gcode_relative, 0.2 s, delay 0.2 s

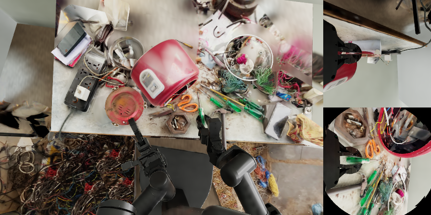R 364 -40 23, 67 16 -72, 24 -97 1, 23. L 296 304 71, 80 58 -15, 12 8 99, 3. Camera 228 148 975, 17 2 -99, 14 -99 0

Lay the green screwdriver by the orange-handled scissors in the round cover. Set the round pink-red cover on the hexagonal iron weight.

T1 G91 G1 X0.1 Y0.0 Z15.3 A-0.2 B-0.1 C0.2 S0.0
T2 G91 G1 X-1.1 Y0.3 Z4.0 A0.1 B0.0 C0.0 S0.0
